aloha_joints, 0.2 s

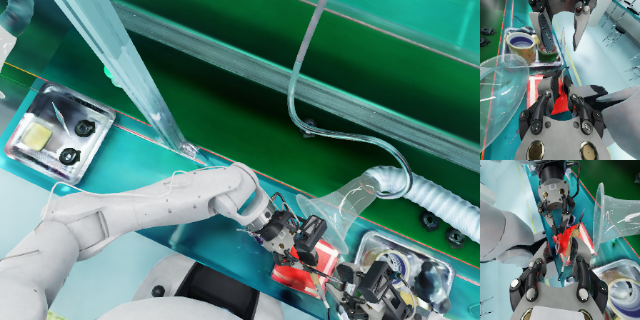R joints -120 -44 112 -126 -8 -49 63, 231 -191 182, 13 84 -53, 87 -35 -34, 41. L joints 57 -72 -32 -89 42 -52 -30, 229 -142 142, -33 -90 -29, -93 25 27, 4. Camera 231 25 907, 20 9 -98, 40 -92 0
[0.998, -1.263, -0.561, -1.547, 0.729, -0.900, -0.516, 0.04, -2.100, -0.762, 1.958, -2.204, -0.139, -0.863, 1.095, 0.34]

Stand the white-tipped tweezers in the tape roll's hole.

[0.993, -1.257, -0.554, -1.550, 0.725, -0.894, -0.519, 0.00, -2.079, -0.766, 1.925, -2.201, -0.158, -0.853, 1.090, 0.33]
